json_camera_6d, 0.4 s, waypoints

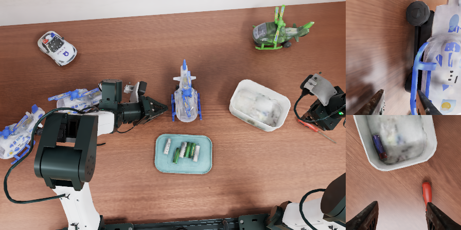R 380 -6 792, -25 13 96, 69 -67 27, 44. L -37 -18 929, 85 -8 52, 46 -35 -82, 27. Camera 900, 0 -32 -95
{"right": {"position": [0.380, -0.006, 0.792], "rotation": [-0.676, -0.734, -0.071, 0.695, -0.666, 0.271], "gripper": 0.044}, "left": {"position": [-0.037, -0.018, 0.929], "rotation": [-0.246, -0.935, 0.256, 0.463, -0.346, -0.816], "gripper": 0.027}}

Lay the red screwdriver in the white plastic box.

{"right": {"position": [0.421, 0.009, 0.837], "rotation": [-0.730, -0.681, -0.053, 0.645, -0.713, 0.273], "gripper": 0.045}, "left": {"position": [-0.047, -0.036, 0.871], "rotation": [-0.237, -0.951, 0.199, 0.446, -0.289, -0.847], "gripper": 0.029}}
